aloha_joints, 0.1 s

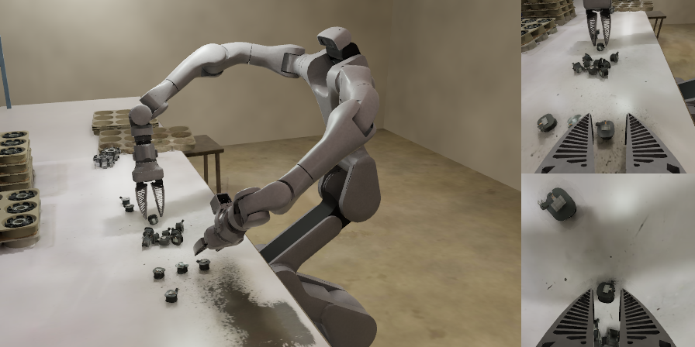R joints 31 -21 -138 -61 -116 11 -53, 460 -102 35, -1 30 -95, -100 -1 1, 45. L joints -20 69 128 -70 -57 -25 -59, 374 264 64, 14 -73 -67, -99 -14 -6, 57. Base. Camera 751 1663 820, -34 -88 -34, -93 36 0
[-0.354, 1.207, 2.239, -1.225, -0.993, -0.442, -1.030, 0.48, 0.549, -0.360, -2.414, -1.058, -2.029, 0.197, -0.927, 0.38, 0.000, 0.000, 0.000]

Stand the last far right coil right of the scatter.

[-0.481, 1.287, 2.269, -1.450, -0.733, -0.428, -0.866, 0.39, 0.525, -0.347, -2.411, -1.039, -2.029, 0.193, -0.919, 0.38, 0.000, 0.000, 0.000]
